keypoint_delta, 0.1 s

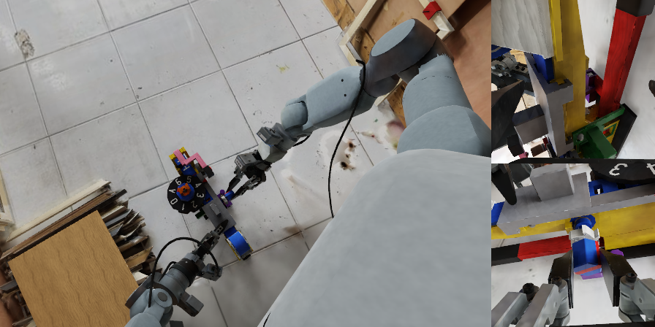R -42 1110 281, -61 57 -55, -56 17 81, 24. L -68 1125 187, 51 45 73, -38 88 -28, 101. Camera 1181, 0 95 32, 100 0 0

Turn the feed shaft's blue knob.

R498499496486502516512494478 L500500500502496501498504499
